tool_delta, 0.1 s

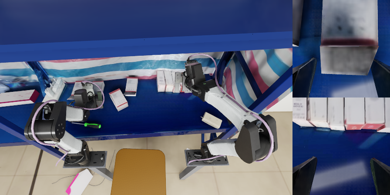R 208 682 532, -2 65 76, 100 -1 3, 87. L -332 828 532, -3 55 84, 100 1 3, 87. Camera 848, -1 83 56, 100 1 0

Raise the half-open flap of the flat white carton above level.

R500500500500500500501 L506505502497502501494
